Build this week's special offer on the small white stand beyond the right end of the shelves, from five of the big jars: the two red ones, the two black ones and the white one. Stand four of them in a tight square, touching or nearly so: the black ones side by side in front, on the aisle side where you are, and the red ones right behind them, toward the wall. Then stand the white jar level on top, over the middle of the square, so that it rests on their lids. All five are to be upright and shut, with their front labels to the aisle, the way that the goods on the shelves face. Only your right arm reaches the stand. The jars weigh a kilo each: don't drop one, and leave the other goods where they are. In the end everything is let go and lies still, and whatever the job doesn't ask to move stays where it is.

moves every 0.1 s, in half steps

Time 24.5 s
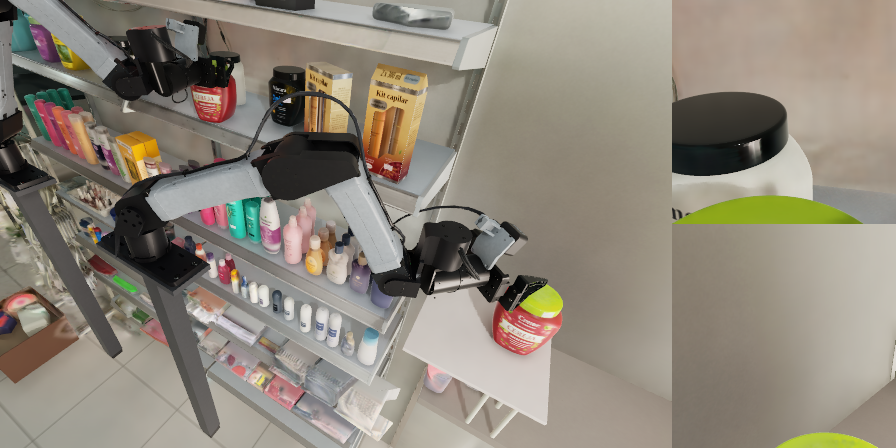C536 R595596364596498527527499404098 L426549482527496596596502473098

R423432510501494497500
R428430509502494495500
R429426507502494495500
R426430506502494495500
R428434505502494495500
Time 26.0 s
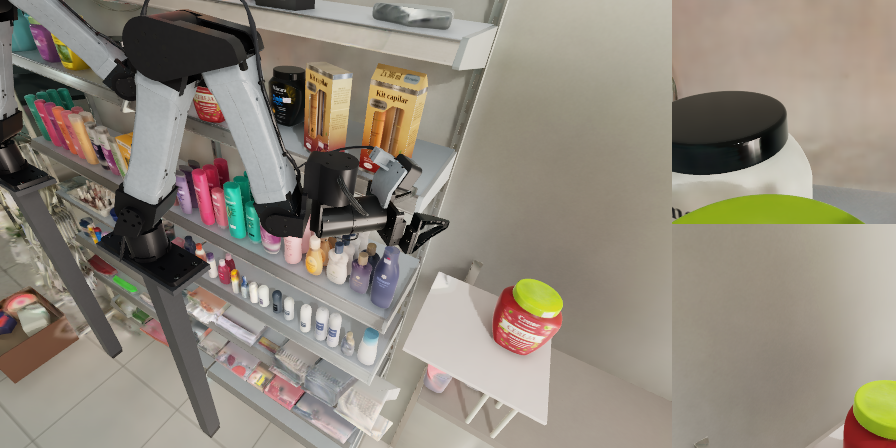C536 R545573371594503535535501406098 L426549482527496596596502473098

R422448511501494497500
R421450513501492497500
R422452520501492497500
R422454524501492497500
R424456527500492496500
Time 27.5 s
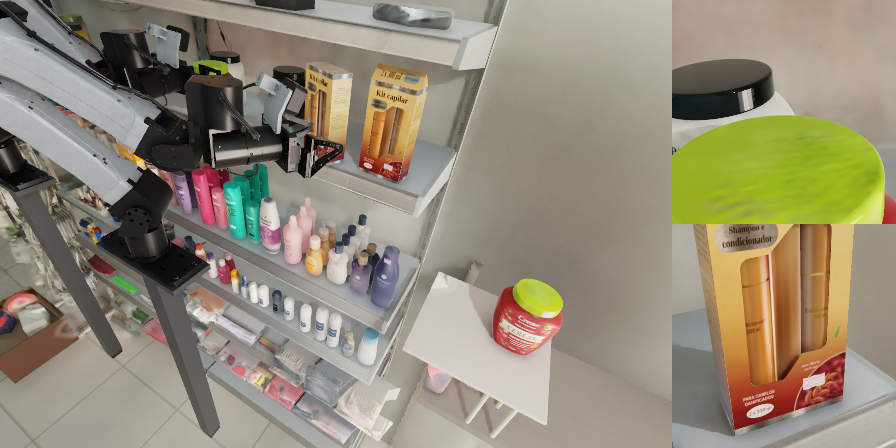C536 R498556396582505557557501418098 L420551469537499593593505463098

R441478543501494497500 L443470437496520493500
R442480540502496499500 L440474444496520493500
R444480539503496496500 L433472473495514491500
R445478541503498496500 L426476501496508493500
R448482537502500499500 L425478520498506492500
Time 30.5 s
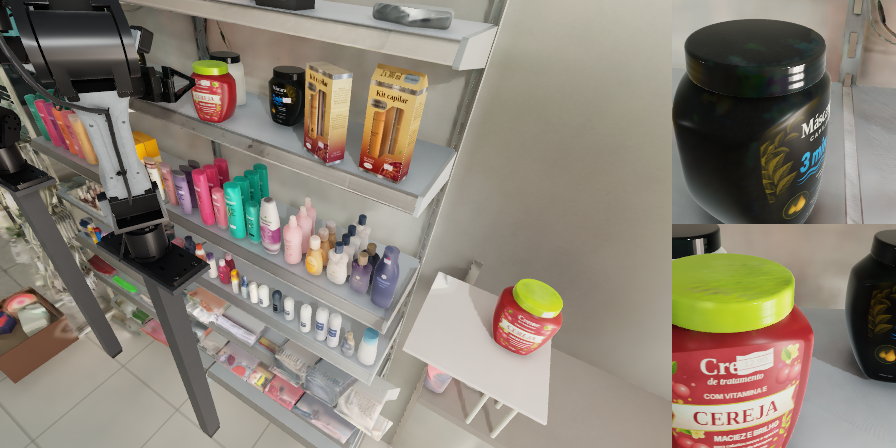C536 R414553449550510586587492451098 L331554500536513592593496464098

R476470515511504512500 L496456505513510502500
R480470513511504512500 L497458504511508503500
R487472509510504510500 L501458502512508505500
R489474508510504510500 L499458503514506504500
R485474510510502510500 L495458503514506504500
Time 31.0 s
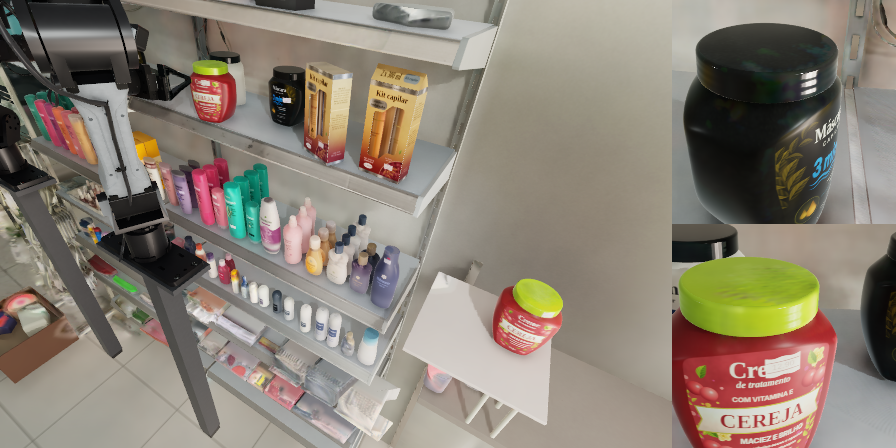C536 R411553451549510587587493451098 L329553502538513592593496462098

R482474512509502509500 L491460505511504503500
R482474510509502509500 L496460505511504503500
R488472507510502510500 L501456502514506504500
R494470506510504510500 L502456499514506504500
R496472505510504510500 L504458498512504505500
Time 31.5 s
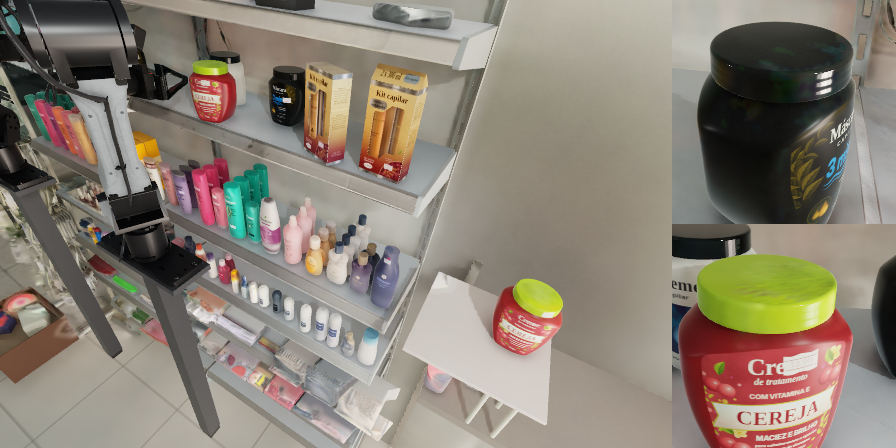C536 R409553451548511587588493452098 L328553502538513592592495462098

R496472505512504509500 L505458497512504505500
R496474505510504510500 L504458498512504505500
R497478504508504507500 L505470497509504504500
R498488501505502504500 L503484496505502502500
R500496500 L501494497
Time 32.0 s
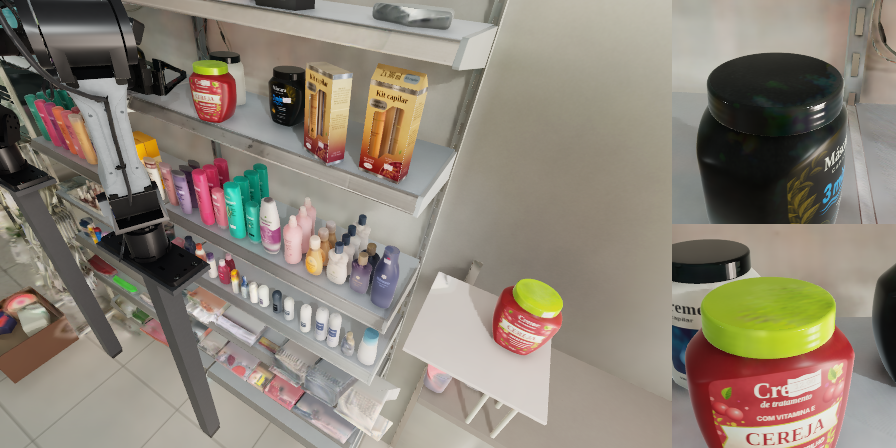C536 R409550452549509587587498451098 L328549503539510591592499461098

hold
hold
hold
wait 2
R508496527507508496500 L509498529507504496500
R517494552512514493500 L518494558515508494500
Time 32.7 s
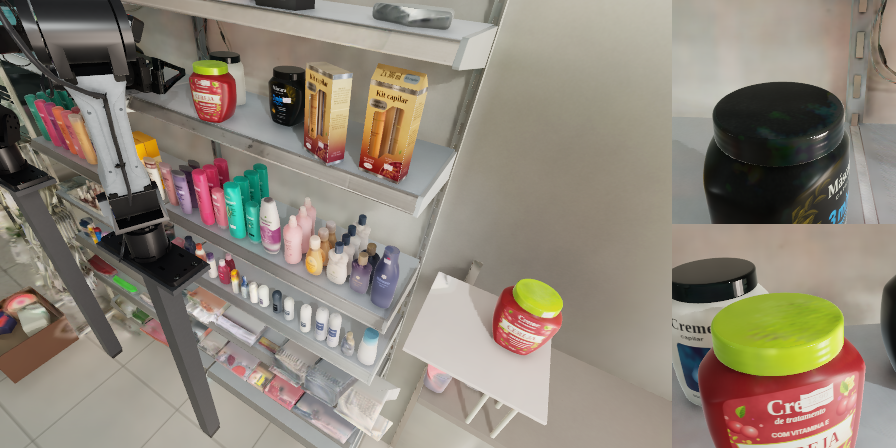C536 R408547455550504586586506450098 L328545505540502592592503460098

R519506549503514485500 L516510555505508493500
R529512550495518478500 L524530557495510491500
R534502559498520480500 L532508563503512489500
R539502568498522480500 L536502571506514490500
R547508566492524481500 L539512572498514492500
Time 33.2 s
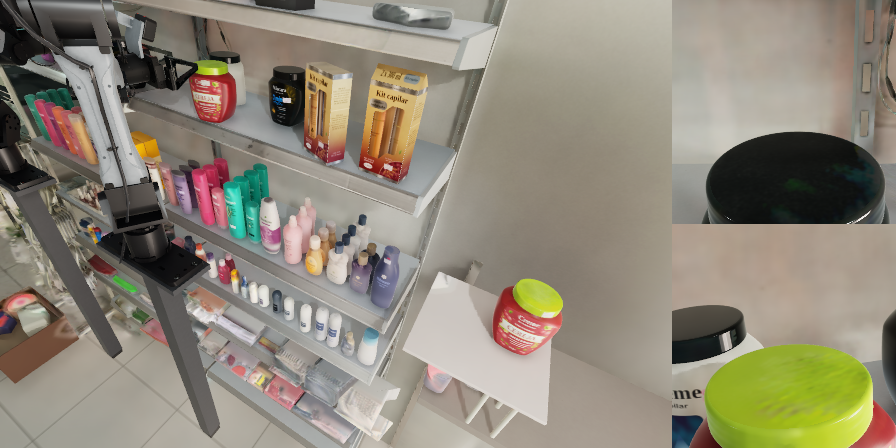C536 R412547468561496579579506439098 L332547520545496589589503455098

R549508562490522485500 L540512565494514494500
R549504553490520490500 L539508556497512495500
R534502534494512494500 L530506534497510495500
R530508527494510494500 L526514527495508496500
R531514524493510495500 L524514523497508495500
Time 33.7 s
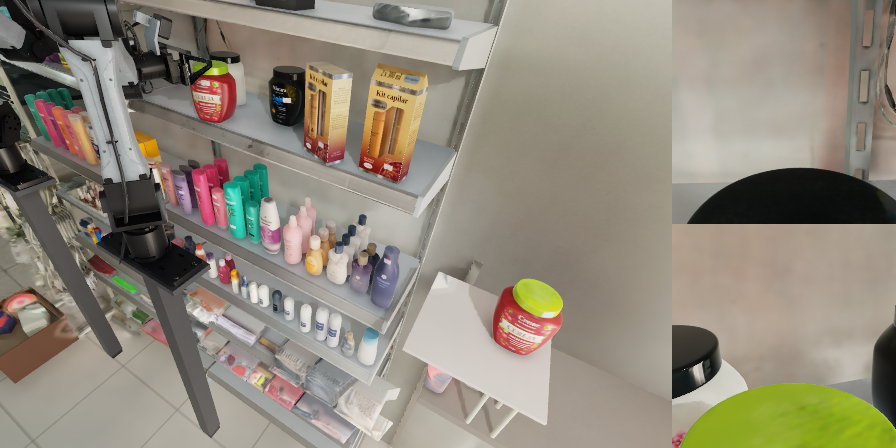C536 R419547477568495573573502432098 L337547530550496587587501450098

R534516525493510495500 L527516524498508496500
R527512517494508497500 L522518515495506496500
R524514514494506497500 L518518513495504496500
R521514514495504496500 L515514510
R524516514495506496500 L516514512
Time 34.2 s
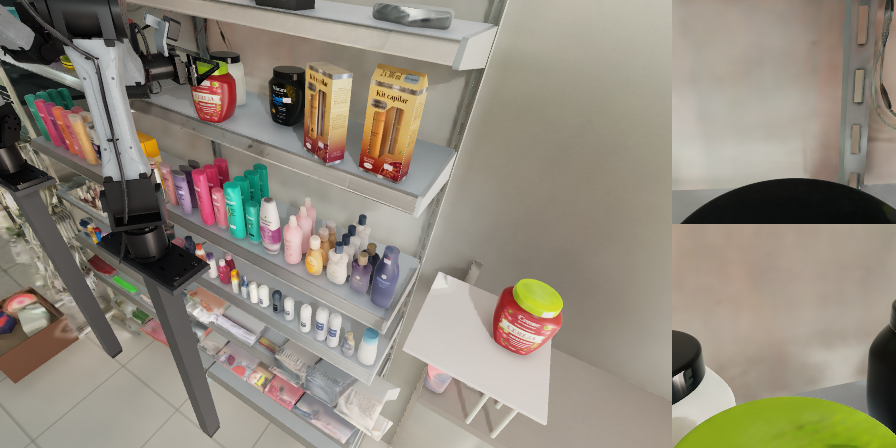C536 R422549480571495570570502429098 L340549533552496585585501448098

R522518515494504497500 L513514511
R520514512494504497500 L513512511496502497500
R519510510495504496500 L509512509
R516512509495502496500 L509508504
R515512508495502496500 L508512502
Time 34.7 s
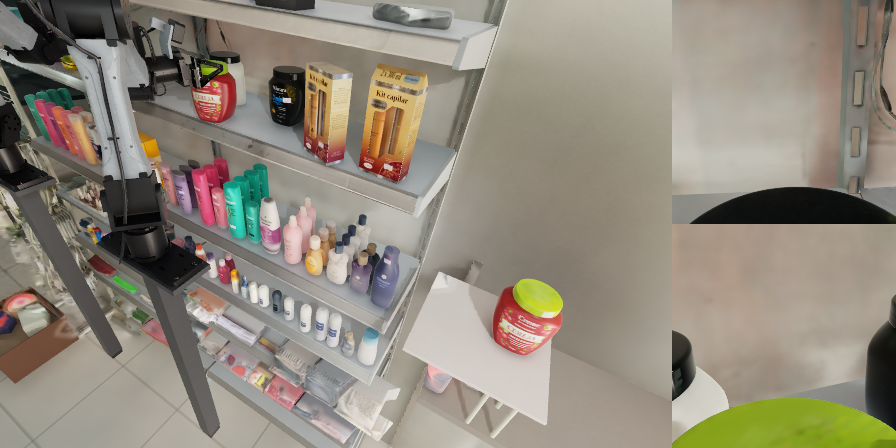C536 R424550481573495568568501427098 L340549534553496585585501447098

R515508506494502497500 L508512502
R512506505494502497500 L508512502
R512506505495502496500 L505510502
R511506503 L503506501
R511508503495502496500
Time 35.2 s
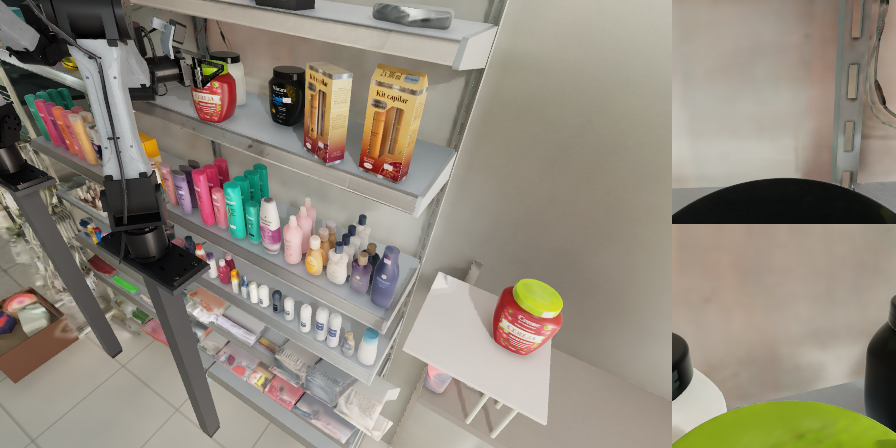C536 R424550482573495568568501427098 L342551534554497584584500446098

R508508502494500497500
R505506502
hold
hold
hold
hold
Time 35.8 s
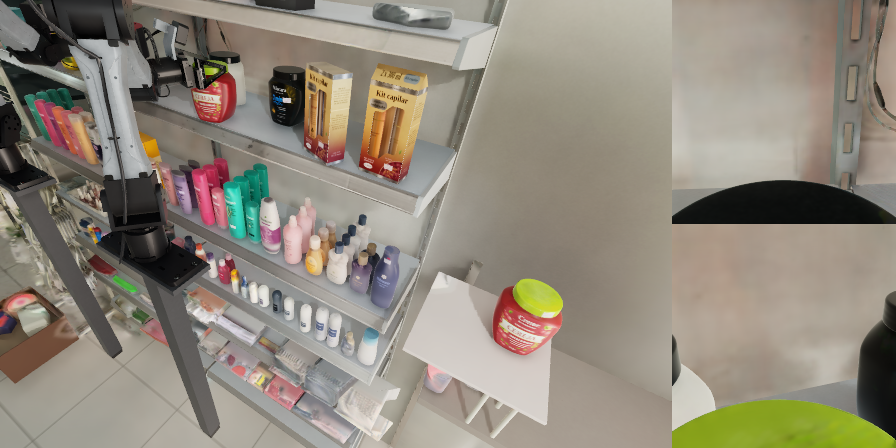C536 R426551482574496567567499426098 L342551534554497584584499446098

R500500500500498500471 L500502500500500500471
R500500500500498500471 L500502500500500500471
R500500500500500500485 L498504501500500500485
R499502498500500500485 L498502501500500500486
R499502498500500500485 L498504501500500500486
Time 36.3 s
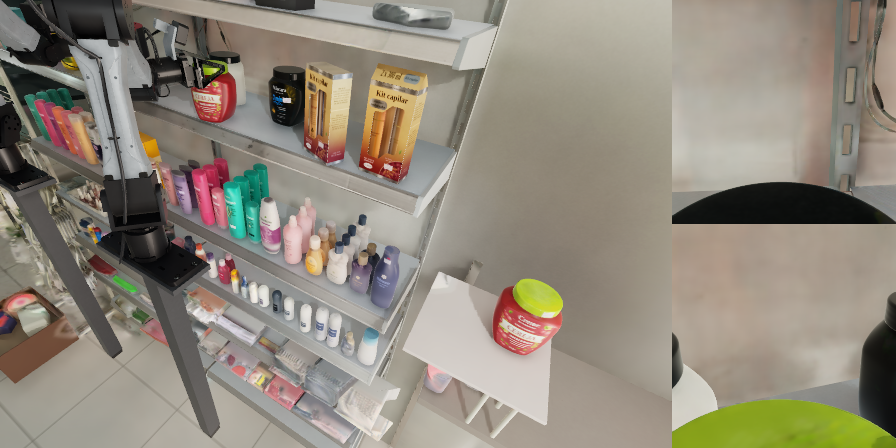C536 R425551482574495567567499426085 L342550534554496584584500446084

R500484500503500501490 L498486501502500499490
R500468500505498502490 L497470499506500499490
R499470498 L497470499506500499490
R499470498 L498472501506500499490
R499470498 L497472499506500499490
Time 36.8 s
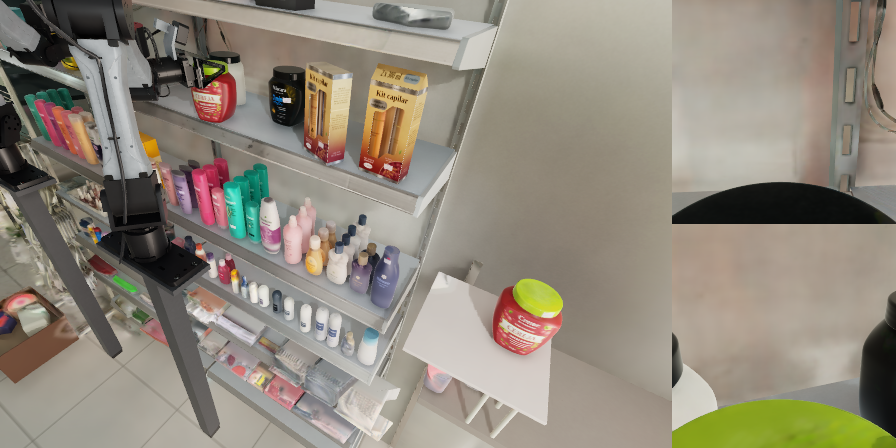C536 R426551482574496568568499426085 L342550534554496584584500446084

R499470498 L497472499
R499470498 L497472499
R499470498 L497472499
R499472498 L498472501
R499472498505500502490 L499472498506500499490
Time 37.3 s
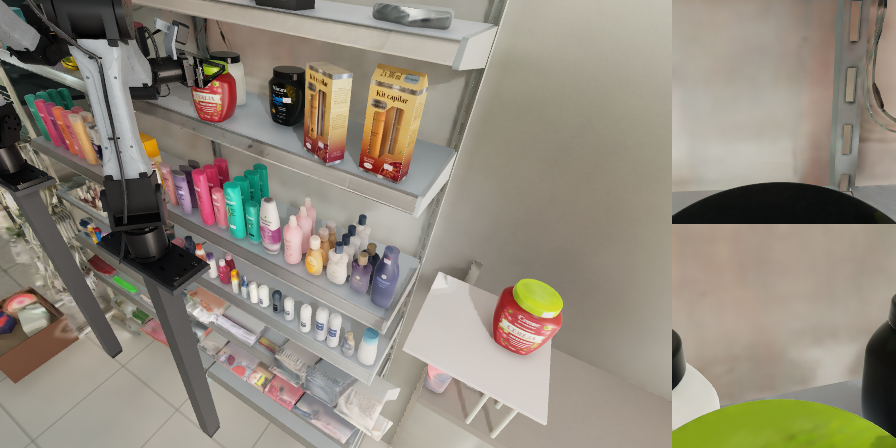C536 R425551482573496568568498427085 L342550534554497584584499446084

R499472498505502502490 L499474498506500499490
R501474497507502501490 L499474498506500499490
R501474497508502502490 L501474497506500499490
R501476497508502502490 L501476497507500501490
R501476497509502504490 L501476497507500501490
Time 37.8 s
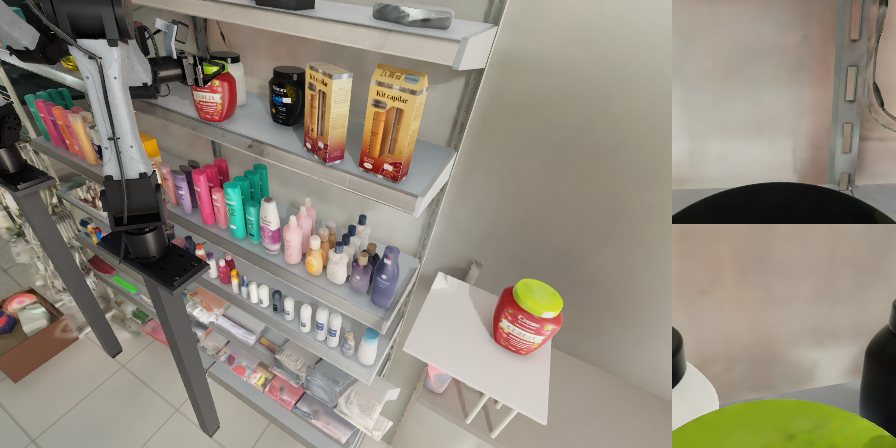C536 R425551482573496569568495427085 L342550534554498584584499446084

R499478498509502504490 L499476498507500501490
R499478498510500506490 L499478498507500501490
R498478501510500506490 L500478500509500500490
R496480502509498504490 L502478499509500500490
R496482502509498504490 L500480500506500499490
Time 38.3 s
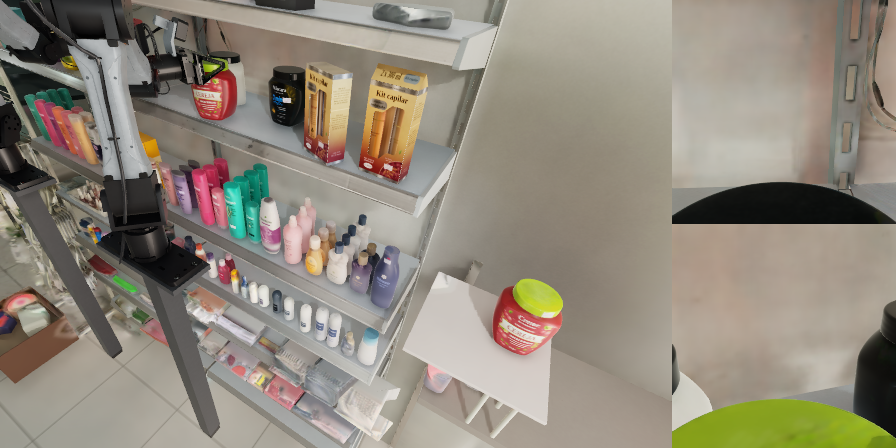C536 R426549482574496567567497426084 L342550534554498584584499446084

R497490499506498503490 L500480500506500499490
R498496501 L500480500506500499490
L500482500507500501490
L500482500507500501490
L500484500507500501490
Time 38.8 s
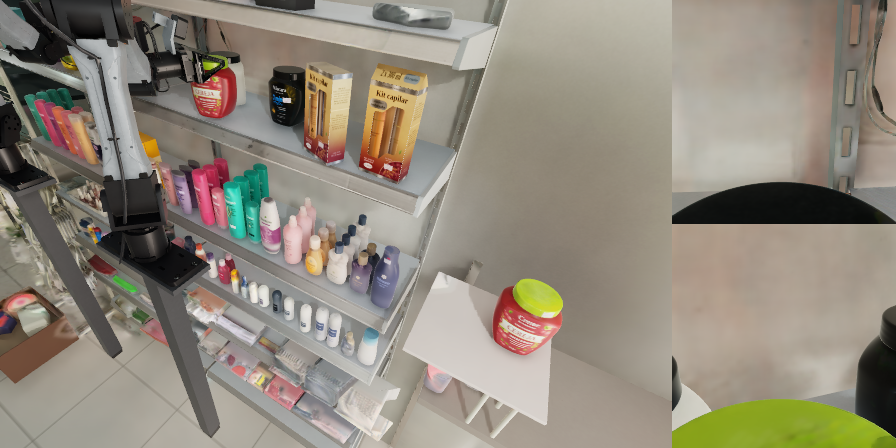C536 R426548482574495567567500426084 L342550534554497584584499446084

L500488500
L500490500
L500492500
L500494500
hold
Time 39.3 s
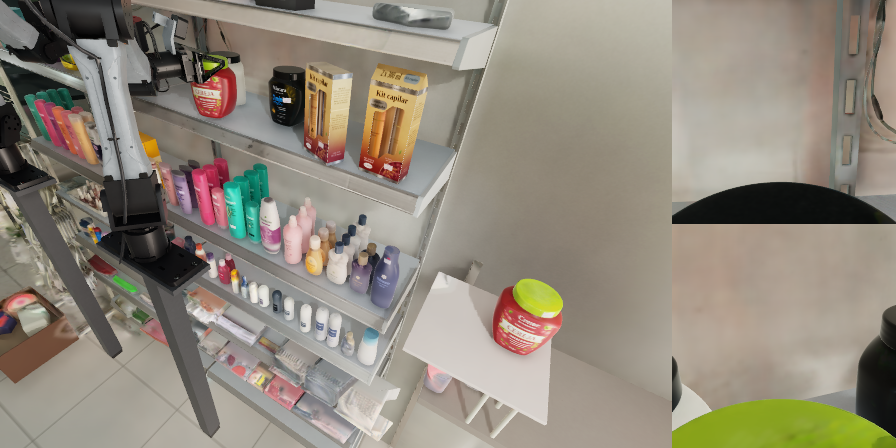C536 R426548482574495567567500426084 L342548534554495584584500446084

hold
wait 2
R500516475493498495490
R502532449487498493490
R506544435481498490490
R506548419478500489490
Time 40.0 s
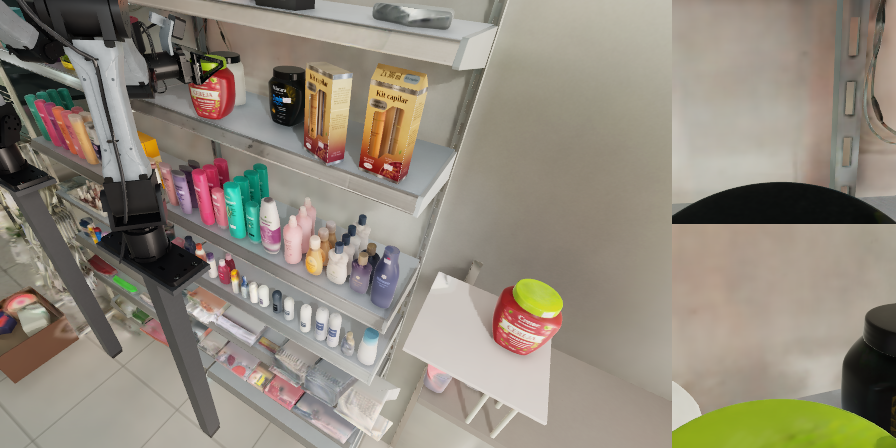C536 R426548476573495569569500427084 L342548534554495584584500446084

R507548412481502490490
R508542405482504492490
R520536403484506491490 L491518480493500499490
R529538402484506491490 L482534458487500500490
R534542407481508490490 L478550442479500500490
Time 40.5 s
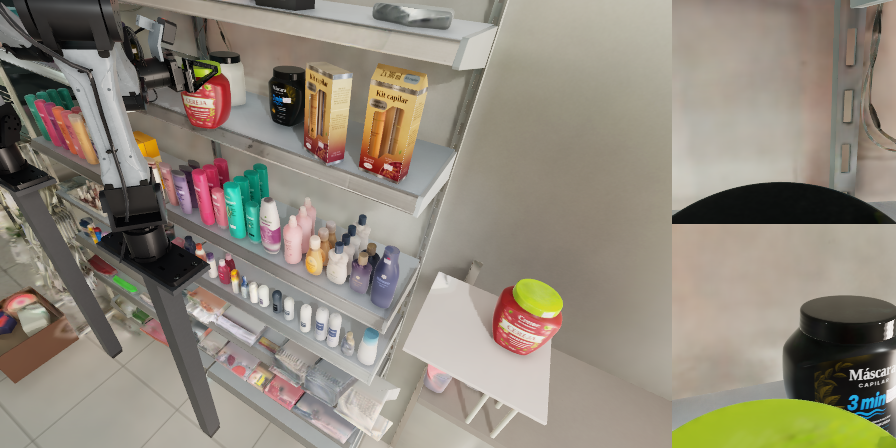C536 R428547459572494569569500428084 L341546532554495584584500446084

R544546413479508491490 L477560424479500500490
R551544418482506492490 L481552415483502498490
R555544425482506492490 L486548412483504498490
R561542433483504493490 L515546419484508500490
R565542440483502493490 L542550430484512500490
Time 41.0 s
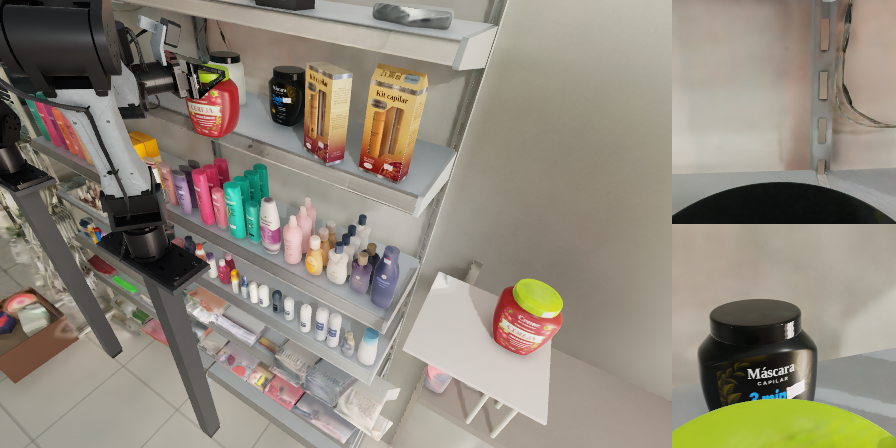C536 R438545443574494567567499426084 L338545516554495584584500446084

R563540448486500496490 L554554439482512501490
R558540452489498497490 L569558447480512502490
R558542455489496497490 L572560452480510502490
R555544459487496498490 L566558462483504502490
R554544462487496498490 L563560468482502505490
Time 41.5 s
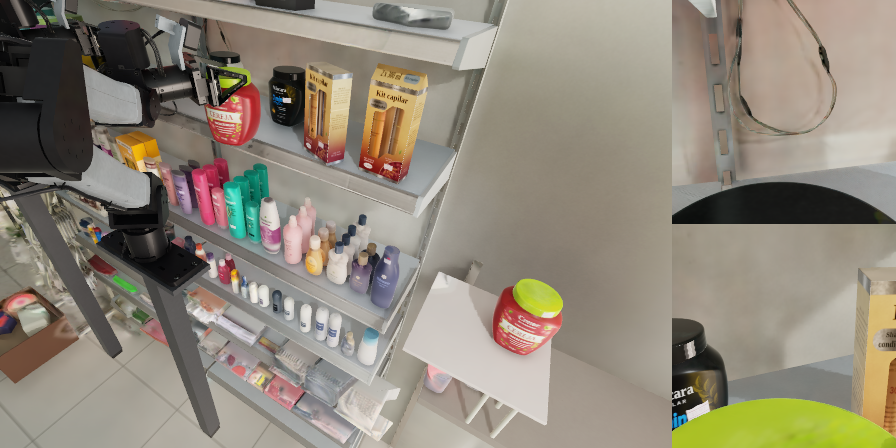C536 R453542429577493564564501423084 L355543504565494576576500435084

R554544466488494499490 L561566474481500508490
R552546470488492499490 L560568477481500508490
R549550473487492500490 L562556480486500508490
R546550480487490500490 L563546482488500507490
R546552484486488503490 L567536484490502507490
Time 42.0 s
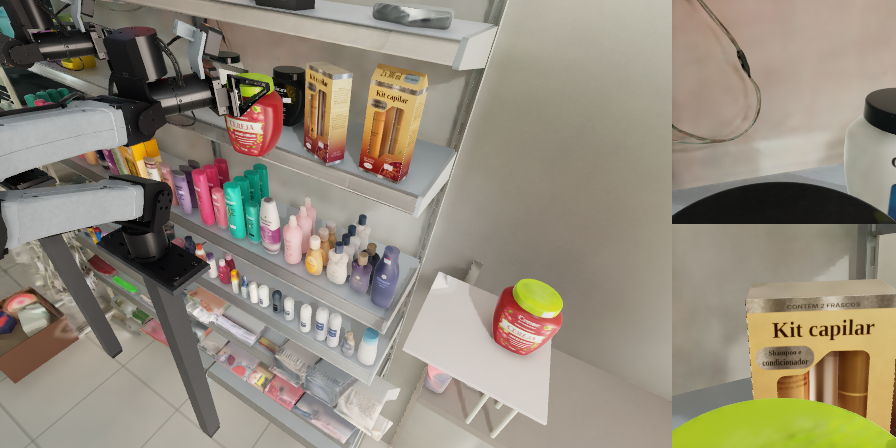C536 R467541416579491560561502421084 L370543496571495571571499429084

R530552500487486505490 L546536498490498507490
R534556500487486505490 L551534497493500508490
R542558493488488507490 L560528493495502507490
R558564480487492509490 L576526481495506507490
R562566476485494510490 L584528475494508506490
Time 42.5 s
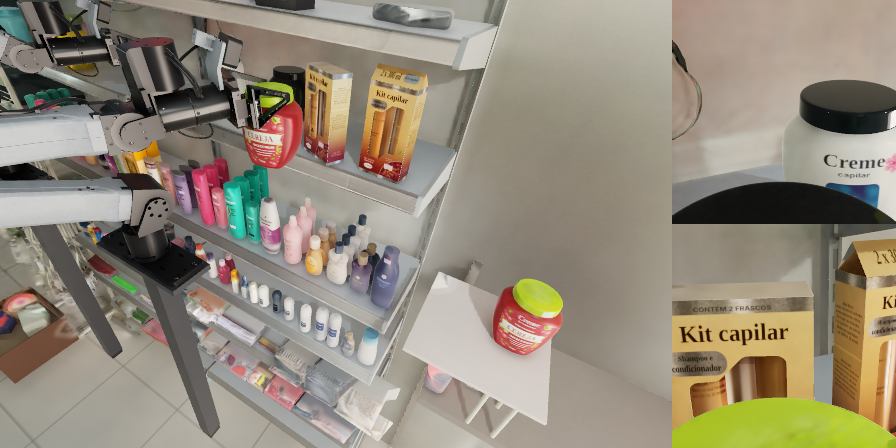C536 R477542407581490558559501419084 L382545490575496566566500425084

R561566478488490511490 L584528475496508505490
R560564481491488512490 L580528480495506507490
R562568480492490515490 L579530482495506507490
R565576474492492518490 L583530480495506507490
R567580468493494520490 L583530478497508506490
